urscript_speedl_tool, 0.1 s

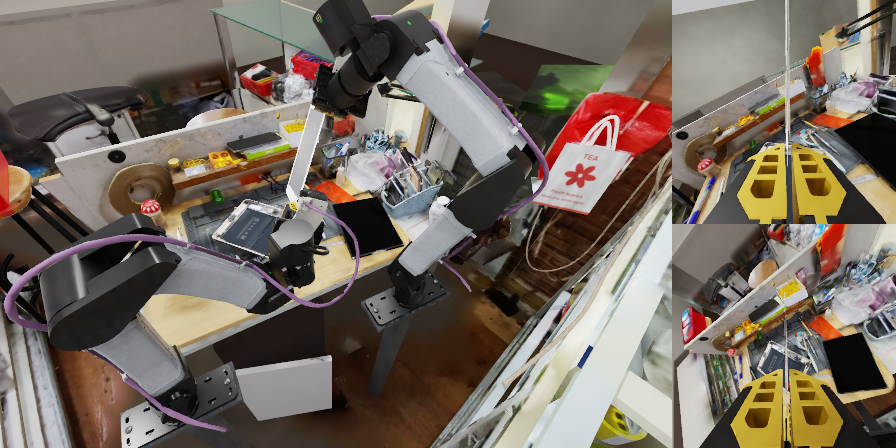R -16 297 603, -36 68 64, 91 40 10, 2. L -82 474 497, -11 2 99, 91 40 10, 2. Camera 682, 1 73 69, 100 -1 0

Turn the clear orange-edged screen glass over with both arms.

speedl(in_tool([-0.027, 0.064, -0.079, 0.44, -0.03, 0.55]), a=5) # right
rq_move(255) # right
speedl(in_tool([0.049, -0.079, -0.075, -0.11, 0.00, 0.70]), a=5) # left
rq_move(255) # left
